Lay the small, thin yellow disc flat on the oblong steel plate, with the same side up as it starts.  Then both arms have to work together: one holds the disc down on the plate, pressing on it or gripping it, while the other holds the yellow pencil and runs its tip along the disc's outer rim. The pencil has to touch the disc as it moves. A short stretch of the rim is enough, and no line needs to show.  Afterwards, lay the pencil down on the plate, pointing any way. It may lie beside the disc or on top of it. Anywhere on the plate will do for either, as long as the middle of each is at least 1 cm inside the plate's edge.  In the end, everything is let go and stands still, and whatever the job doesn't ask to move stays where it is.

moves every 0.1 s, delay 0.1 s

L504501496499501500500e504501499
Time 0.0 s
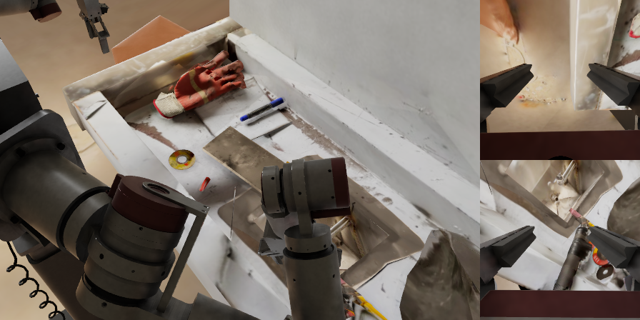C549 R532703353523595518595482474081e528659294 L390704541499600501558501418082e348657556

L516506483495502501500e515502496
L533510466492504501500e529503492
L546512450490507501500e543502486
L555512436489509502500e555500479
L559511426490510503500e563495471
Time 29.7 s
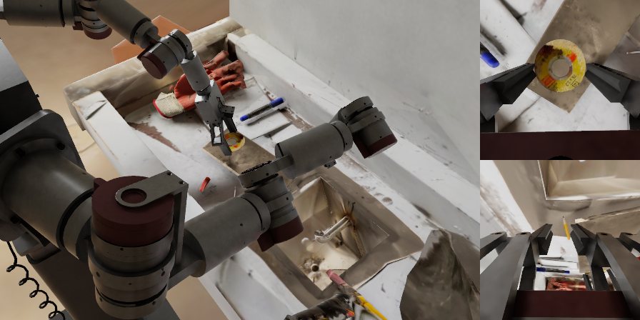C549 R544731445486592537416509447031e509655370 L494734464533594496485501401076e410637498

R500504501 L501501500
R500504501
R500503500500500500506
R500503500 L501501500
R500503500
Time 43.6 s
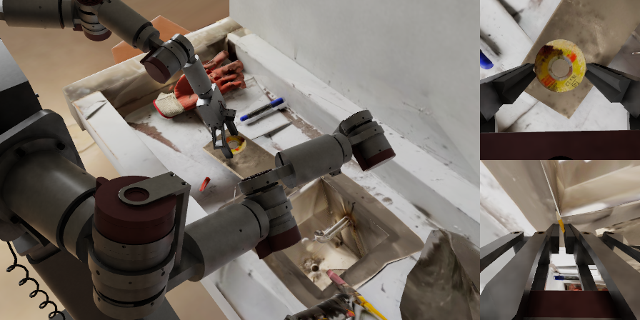C549 R554737445495591540406509467007e509658368 L495737464533594496484501401076e410638495

R507500495
R506500494
R506500495
R506500495
R505500495
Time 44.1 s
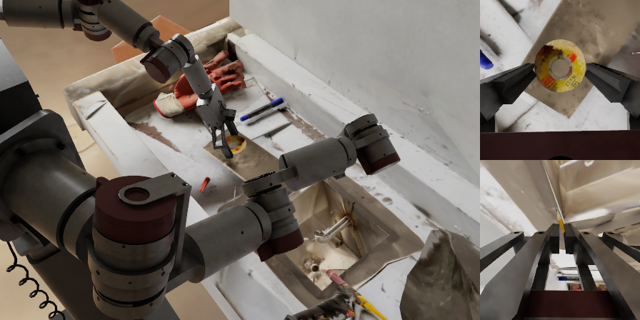C549 R556737443495591541405509469007e511658367 L495737464533594496484501401076e410638495

R506500495
R505500495499500500500
R504499496
R504499496
R504500497
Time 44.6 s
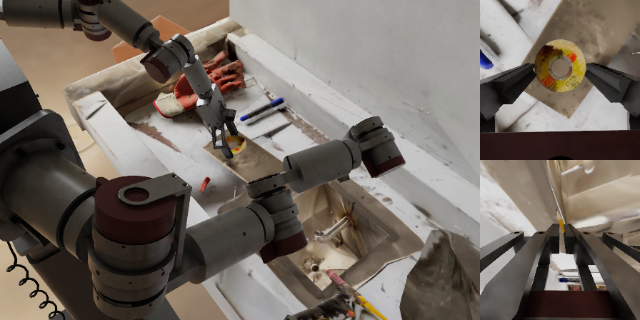C549 R558737440495592540405509469007e512657366 L495737464533594496484501401076e410638495

R503500497
R503500497
R503499499
R503500498499500499500
R502499498
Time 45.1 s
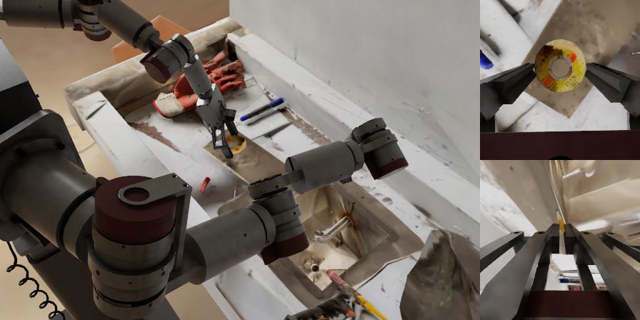C549 R559737439496592539406509469007e513657365 L495737464533594496484501401076e410638495

R502500498
R502500499
R503500498
R502499498
R502499498
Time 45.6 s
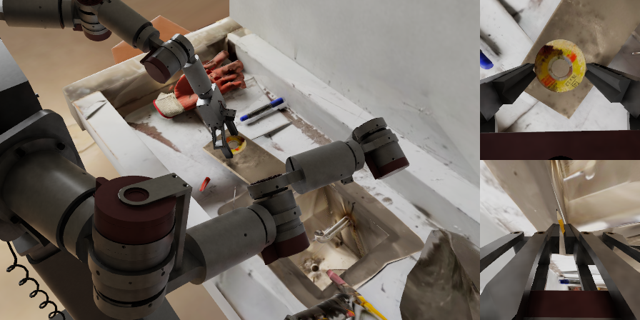C549 R560737438496592539406509468007e513657365 L495737464533594496484501401076e410638495

R503500498
R503500498
R502499498
hold
hold
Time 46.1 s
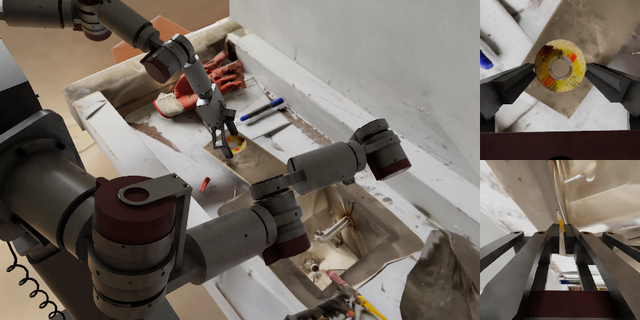C549 R561737437497592539406510468007e514657365 L495737464533594496484501401076e410638495

hold
hold
R501501500500500500504
hold
R500501500500500500510
R500500500500500500509
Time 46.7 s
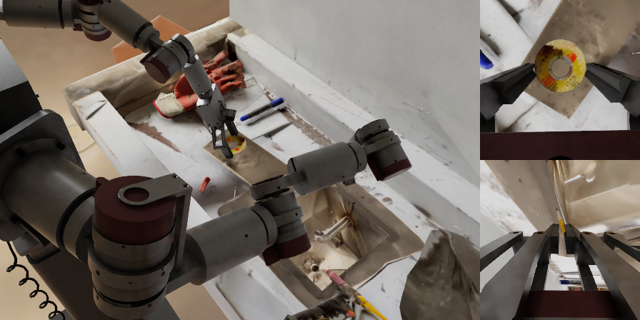C549 R561737437496592539406510468010e514657364 L495737464533594496484501401076e410638495

R500500500500500500506
hold
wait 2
R499501500497498496507
R499502500494496492507
R497502502495496494505
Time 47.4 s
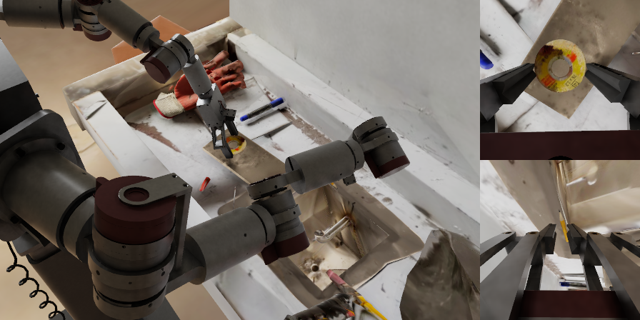C549 R562738437501594535407514466021e512658366 L495737464533594496484501401076e410638495

R496502502495497494507
R497502501495497494507
R496503502495496494500
R498501501497497495500
R498501501497498496500
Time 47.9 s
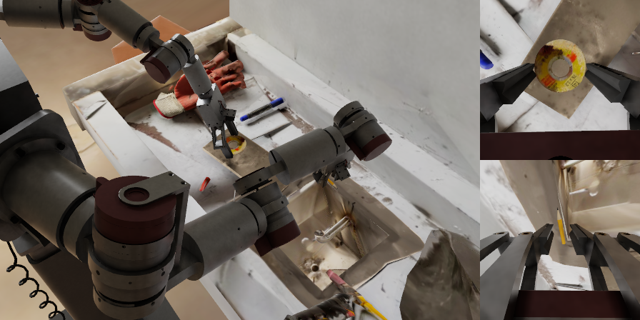C549 R561739438509596528411521459028e506659370 L495737464533594496484501401076e410638495

R498502501496498495500
R498501502496497495500
R497502501496497495500
R499501501497498496500
R498501502497498497500
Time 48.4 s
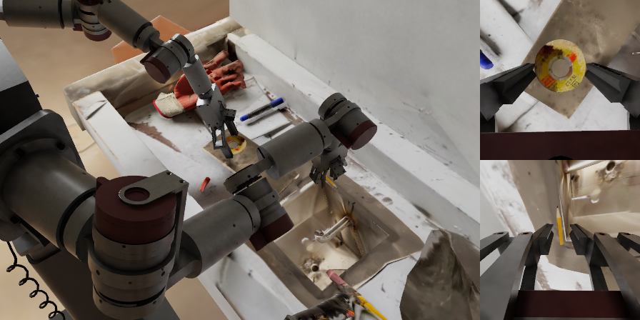C549 R560740437516596521415524454028e502660372 L495737464533594496484501401076e410638495

R499501501496497495500
R499501501496497494500
R497502502496497495500
R498501501498498497500
hold
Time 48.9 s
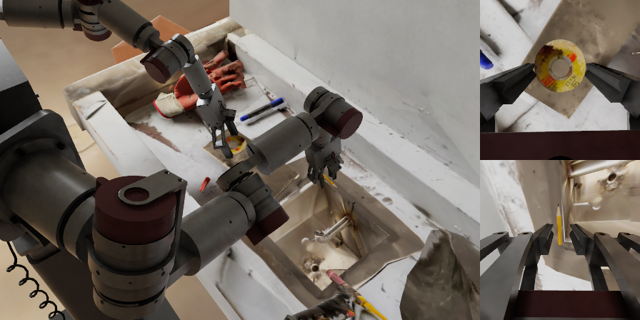C549 R560740438523596516419528448028e499661374 L495737464533594496484501401076e410638495

hold
hold
hold
R500500500499499500500
R500499499
R500498499500498501493
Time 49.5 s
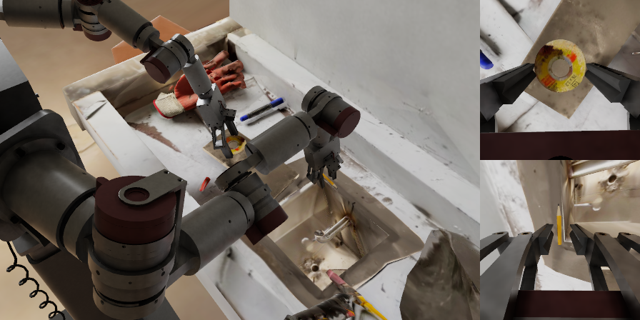C549 R559741438524596515420528447028e499661375 L495737464533594496484501401076e410638495

R499499500500498501493
R500500500500499501491
R500499499499498501494
R501498499499498500492
R500498499500498500494
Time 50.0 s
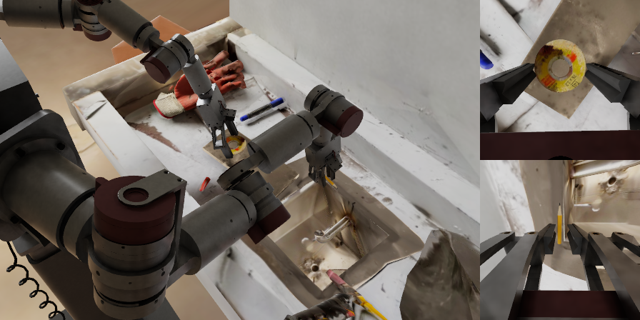C549 R559740438522596515422527444019e500660374 L495737464533594496484501401076e410638495

R499499499500498501492
R499500500499499501494
R500498500499499500494
R500498500500498500500
R500499500500499501490
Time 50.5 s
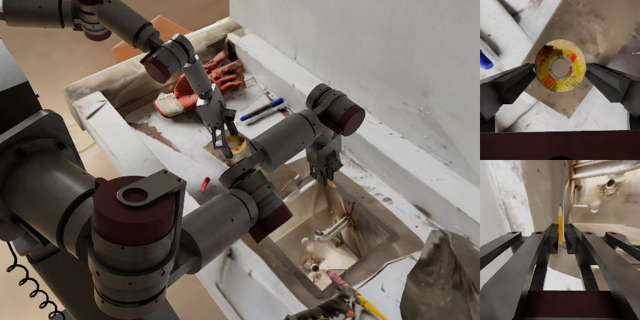C549 R559739437521597515424526441010e501659375 L495737464533594496484501401076e410638495

R500500499500500500491
R501499500500500500491
hold
hold
hold
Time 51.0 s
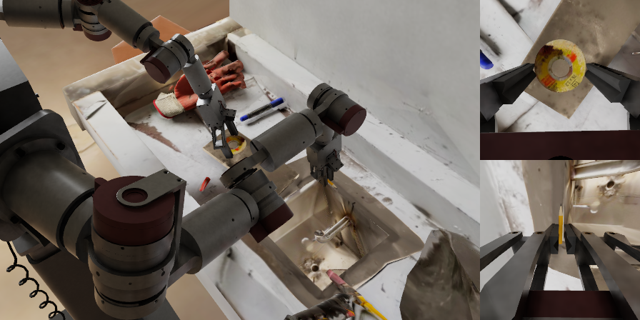C549 R559739437520597515424525440009e501658375 L495737464533594496484501401076e410638495

hold
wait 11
R499499499
hold
R499500499500500500494
R499500500500500500495
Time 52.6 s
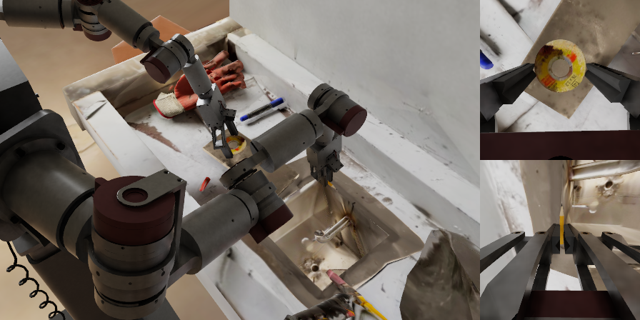C549 R559739436520597515424525440005e501659374 L495737464533594496484501401076e410638495

R499500500500500500495
R500500501500499500495
hold
hold
hold
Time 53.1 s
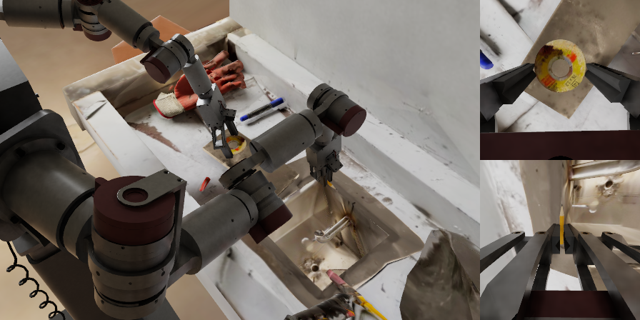C549 R558739437520597515424525440005e501659374 L495737464533594496484501401076e410638495

hold
R499500499
R500499500
R500499500
R500498500
R499494501500501501495
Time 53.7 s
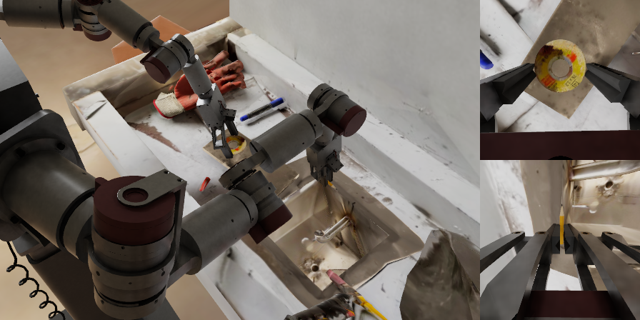C549 R559739436520597515424525440005e501659374 L495737464533594496484501401076e410638495

R498489503501501501495
R491483512505504505495
R483481519508507509495
R480479523509508510495
R479479523509508511495
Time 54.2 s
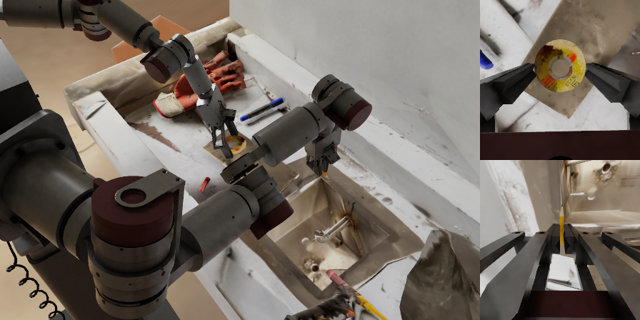C549 R552731443511597522416521450005e501655376 L495737464533594496484501401076e410638495

R480479524510508511495
R480479524510508511495
R478479524510508512495
R479479524509508511495
R483483519507506509495
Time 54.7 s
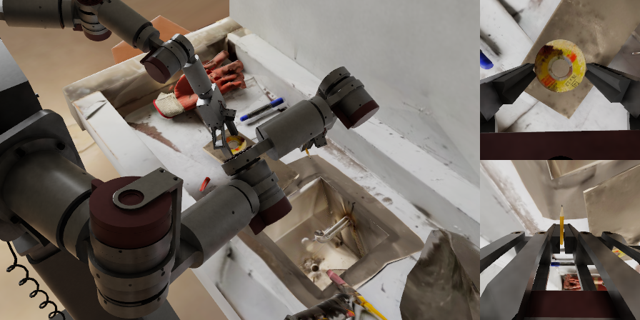C549 R542721455497593538406510466005e502653377 L495737464533594496484501401076e410638495

R487487515506505507495
R493493508504503503495
R497499502
hold
hold
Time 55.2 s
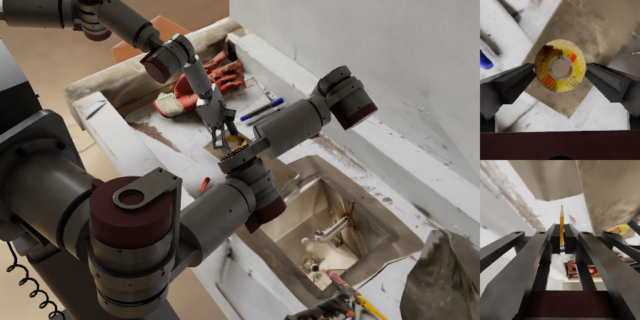C549 R538716460492589545404505473005e500653378 L495737464533594496484501401076e410638495

hold
R496500503500500501495 L499500500500500500514
R491502506501501502495 L500500500500500500508
R489502507501502502495 L500499500500500500506
R488503508501501503495 L500500500
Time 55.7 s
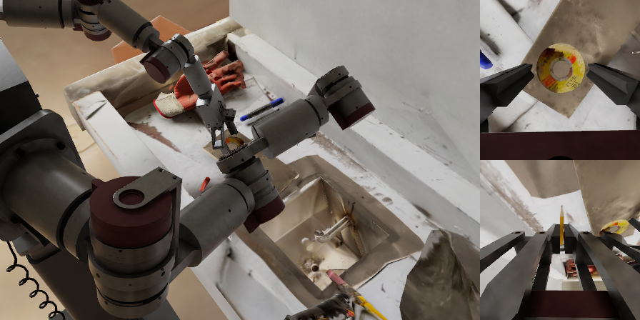C549 R536716461491589545404504474005e499653378 L495737464533594495484501401081e410638495

R488503508501501503495
R491502506
R490502507501501502495 L500498500
R489502508502502502495 L500496500
R488503508502502502495 L500495500
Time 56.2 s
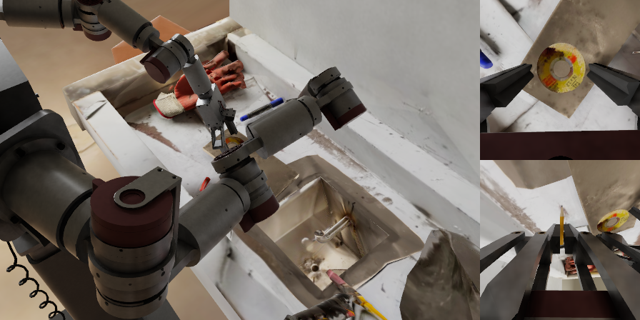C549 R530717465488587547403500476005e497654379 L495737464533594496484501401081e410638495

R489503507e499506498 L500495500
R490502507501501502495e501505497 L500495500500499499494
R491503506501501503495 L499495500500499498494
R489503507501501503495 L499495501501499497500
R490502506501501502495 L500495502
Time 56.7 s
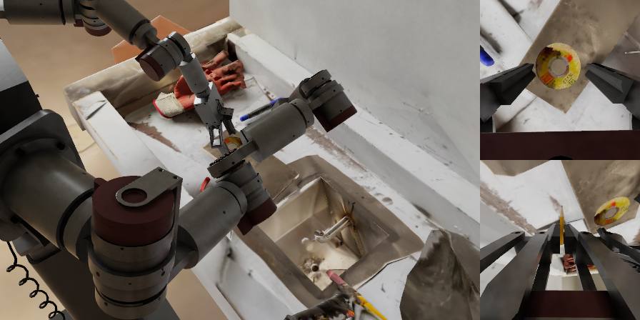C549 R524719469486586550402496479005e495657379 L493735463534594496486500401077e410636498

R490502507501501502495 L500497502500499497486
R489503508501502502495 L499499500500498496486
R488503508502502502495 L498499501501499496490e499492512
R489503506 L498499501501499496500e499492509
R489503506501501502495 L499498502501499496485
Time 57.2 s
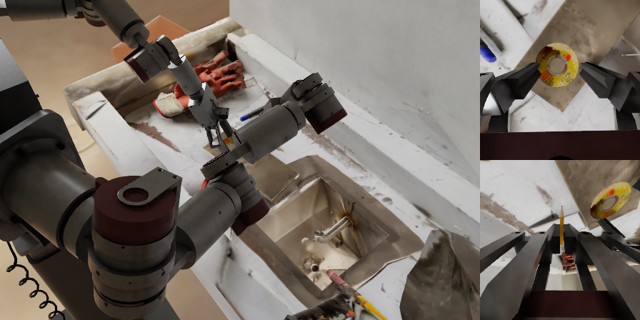C549 R519720473484584552402493481005e492658379 L493734463540592497490501401063e409633503

R489502508501502503495e500505498 L499498501500498496486
R488502508501502503495e500505497 L498499500500498495491
R492503506 L498499500501499496500
R491503506501501502495 L498499501501499497485
R489502507501501502495 L498499500500498496485
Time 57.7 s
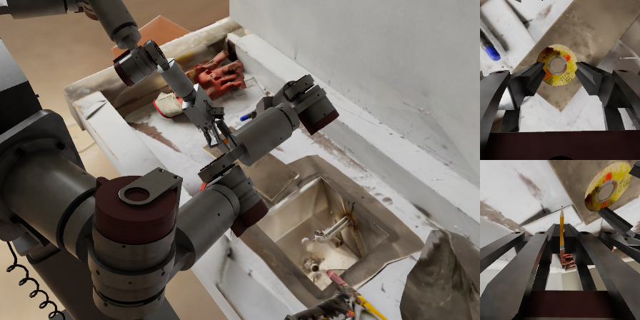C549 R514721477482582554402489484005e490660379 L492733463547588499493502400047e409633508

R488503507501501502495 L498499500500498495491
R489502507501501502495 L498500500501498496500
R490504505 L498500500501499497486
R490504504 L498500499500499497486
R490504504501501501495e498507497 L499500500500499497491
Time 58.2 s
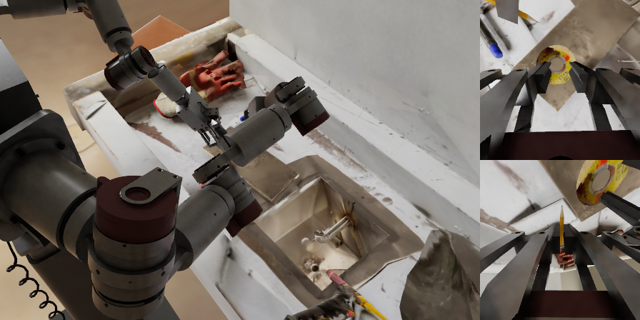C549 R508722480481581556402486486005e488661379 L491732462554584501498502400026e408634510

R491504504e499507496 L499500500
R494505502 L499500500500499498500
R494503502 L498500500
R494502502 L498500500501499499500
R495502502 L499500500500499498491
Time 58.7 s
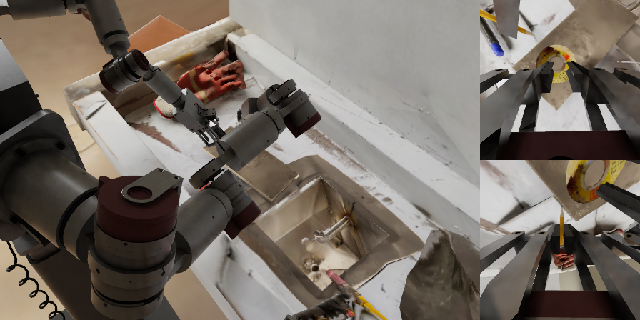C549 R504724482480580557402485486005e486664378 L491732462557582502500503400022e407636511

R496503502 L499500499500500498491
R496503502 L499500501500500499494
R496502501
R496502501e503504497 L500500500500499499500
R497502501e505503497
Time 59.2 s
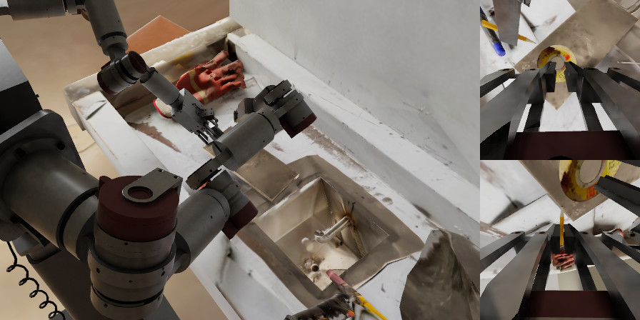C549 R501725483480580557402485486005e485664378 L490732462559581503501502400013e407637511

R500503500
R498502501 L499500500
R498502501
R499501501 L499500500500499499500
R498501500
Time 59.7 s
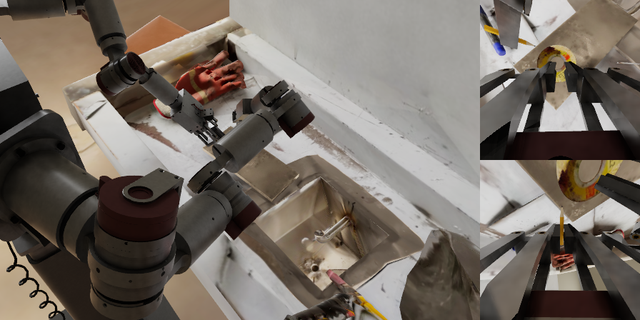C549 R500726483481580557402486487005e485665378 L490732462559580503502502400013e407637511

R498501500
R498502501
R498502501
R498502500
R499502500e505503497
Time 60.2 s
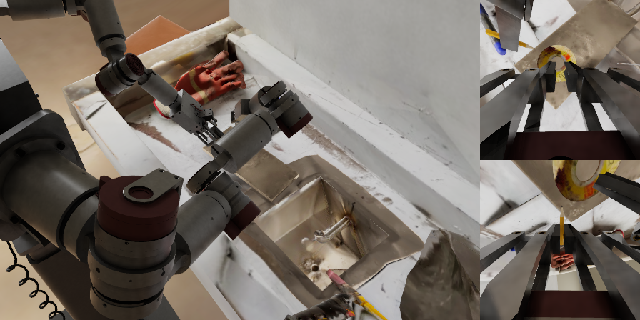C549 R499727483480580557402486486005e485665378 L490732462560580503502502400013e407638511

R499502501e506502497
R501502500
R499501500
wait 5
L500501500
L500502500
hold
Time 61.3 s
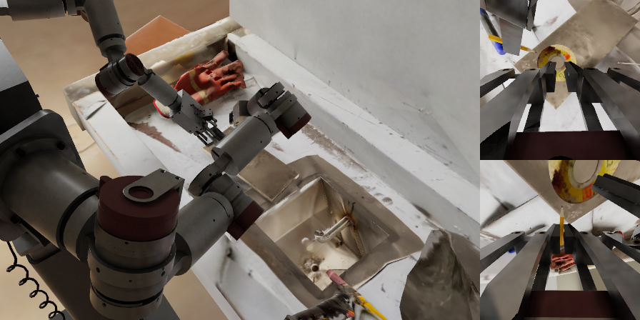C549 R498728483480580557402486486005e485667377 L490732462560580503502503400013e407638511

L500501500
L500502500
hold
L500501500
L500501500
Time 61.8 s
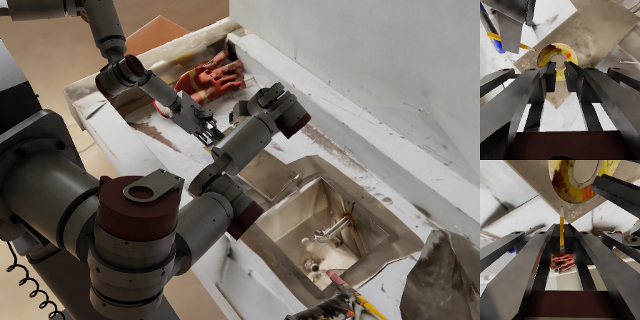C549 R498728483480580557402486487005e485667377 L490733463560580504502503400013e407639511

L500502500
hold
L500501500
L500501500
L500500500
hold
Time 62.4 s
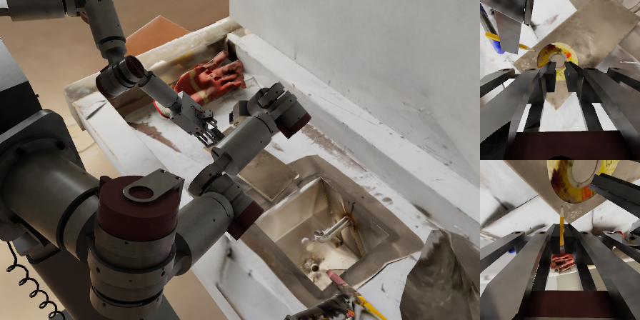C549 R498728483480580557402486487005e485667377 L490733462560580504502503400013e406639511

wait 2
L499501500
L499502500
L499502500
L499503500
L498503500
L498503500
L499503501
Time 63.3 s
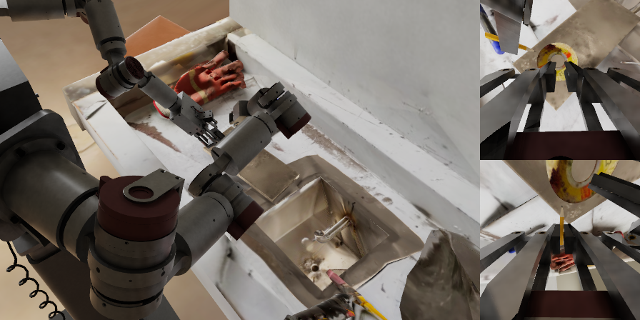C549 R498728483480580557402486487005e485667377 L490733462561579504502503400013e406639511

L499502500
L498502500
L498502500
L498502500
L498502500
L499502500
L498503500
R501501501 L498502500
R501502501 L499502500
R500502501 L498502500
R500502501 L498502500
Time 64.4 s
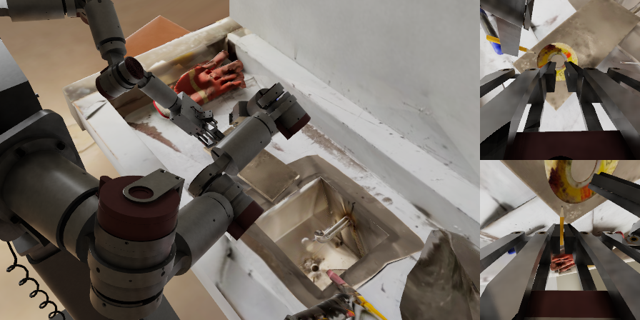C549 R498729484480580556402485487005e485667377 L491733462561579504502503400013e406640511

L499502501
L498502500
L498502500
L499502500
L499502500
R500500499 L498502500
R500500498 L498502500
R501500498 L498502500
L498502500
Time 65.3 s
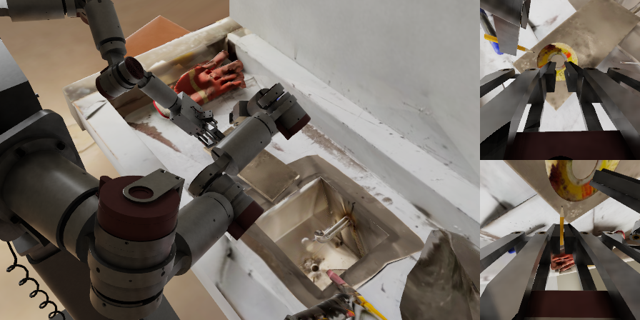C549 R498729484480580557402485487005e485667377 L491733462561579504502503400013e406640511

R500500498 L499502500
R501500498 L499502500
R501501497 L498502500
R500500497 L498502500
L498502500
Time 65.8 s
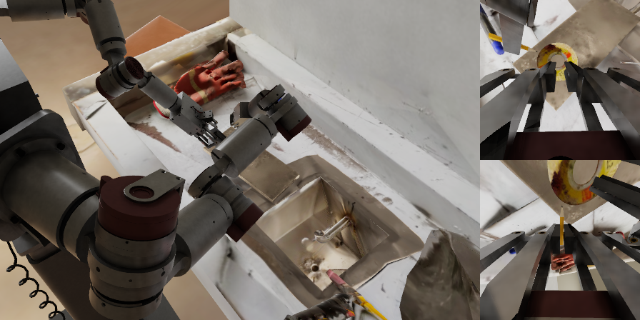C549 R499729483481580557402485487005e485667376 L491733462561579504502503400013e406640511

R501500498 L499502500
R501500498e505503497 L499502500
R500501498e505503497 L498502501
R502501498 L498502500
L498502500
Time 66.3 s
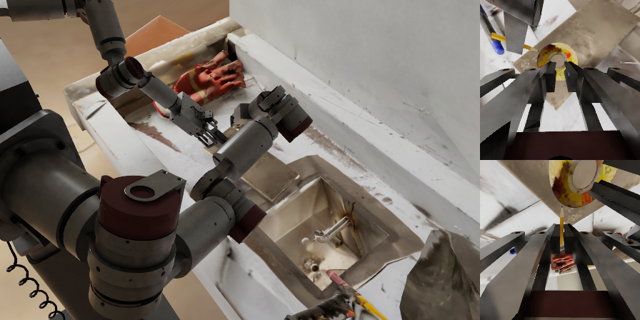C549 R499729482481580557402486487005e486669375 L491733462561579504502503400013e406640511

L498502500
L499502500
L499502500
L498502500
L498503500
L499502501
L498502500
R500500499 L498502500
R501501499 L498502500
R502501497 L498502500
R503500495 L498502500
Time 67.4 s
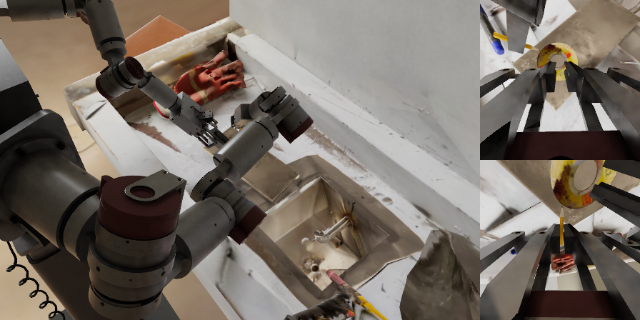C549 R500729481481580557402486487005e486669375 L491733462561579504502503400013e406640511

R504500495 L498502500
R505501495 L499502500
R505501494 L499502500
R504501494 L498502500
R504501494 L498502500
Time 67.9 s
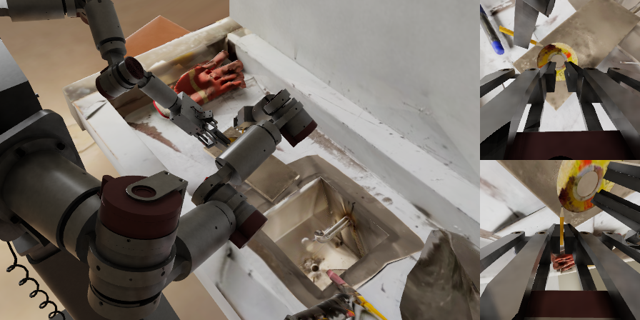C549 R501728479481580557402486487005e487670373 L490733462561579504502503400013e406640511

R504501494 L498502501
R503501494 L498502500
R503501494 L499502500
R502501495 L499503500
R501501496 L498502500
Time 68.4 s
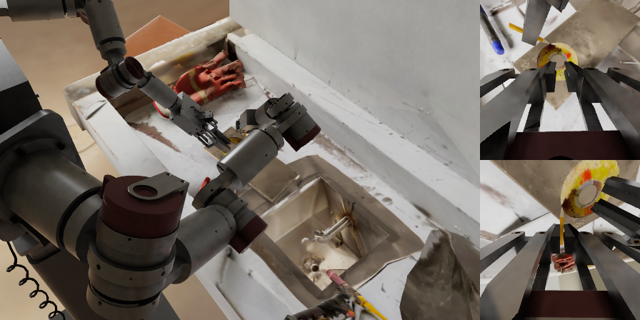C549 R503729476481580557402485487005e487672372 L491733462561579503502503400013e406640511

R501501495e505504495 L498502500
R501501495e505504495 L498502501
R502501497 L498502501
R501501497 L499502500
R500501496 L499502500
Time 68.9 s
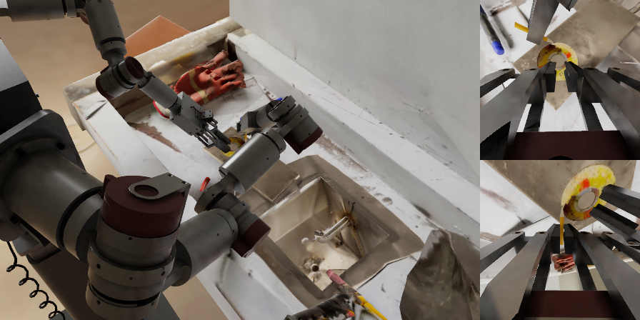C549 R504729474480579557402485487005e488674370 L491733462561579503502503400013e406640511

R500501496 L498502500
R500501497 L498502500
R500501498 L498502501
R500500498 L498502500
R500501497 L499502500
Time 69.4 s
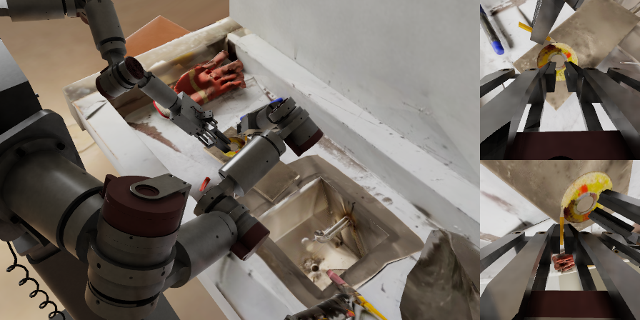C549 R504729473480579557402485487005e488675369 L491733462561579503502503400013e406640511

R500501497 L498502500
R500501497 L498502500
R500501497 L499503501
R499501498 L499502500
R500500498 L498502500
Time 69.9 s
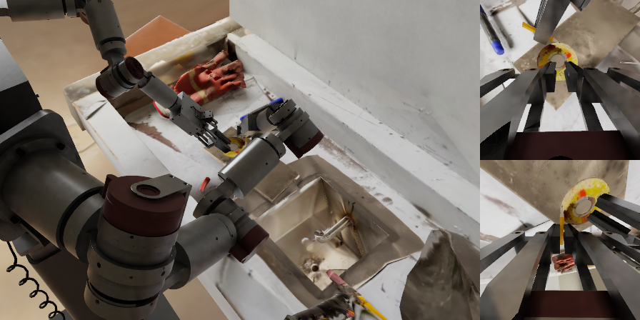C549 R504729472480579558402486487005e488676368 L491733462561579503502503400013e406640511

R500500497 L498502500
R499501497 L498502500
R499501497 L498502501
L498502501
Re505500498 L498502500
